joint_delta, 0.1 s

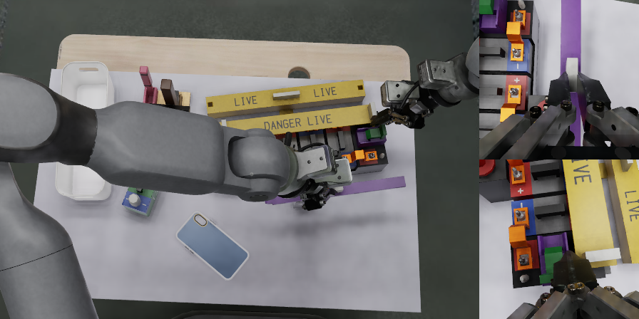R joints -132 -44 68 79 54 6 -54, 494 -205 114, -7 47 -88, 99 16 0, 0. L joints 133 72 -86 -114 -100 25 -8, 351 -120 151, 10 -51 -86, -98 -17 -1, 9. Camera 108 43 1230, 26 1 -97, 4 -100 0

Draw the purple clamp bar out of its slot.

L551546523496502466437491
